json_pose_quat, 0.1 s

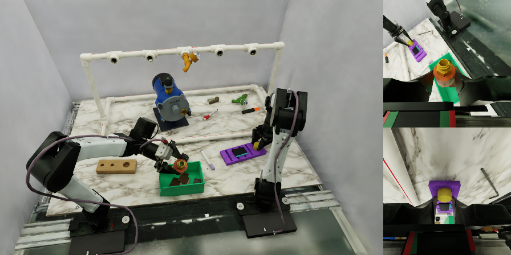R 290 -382 41, 0 1 -100, -97 -23 0, 37. L 136 -2 141, -35 -87 -34, -85 45 -29, 52. Camera -425 22 886, 71 -9 -70, -12 -99 0
{"right": {"position": [0.290, -0.382, 0.041], "rotation": [0.003, -0.784, 0.620, 0.005], "gripper": 0.037}, "left": {"position": [0.136, -0.002, 0.141], "rotation": [0.421, 0.348, -0.741, 0.391], "gripper": 0.052}}

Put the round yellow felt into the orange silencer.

{"right": {"gripper": 0.000}, "left": {"position": [0.158, 0.011, 0.146], "rotation": [0.478, 0.434, -0.677, 0.353], "gripper": 0.011}}
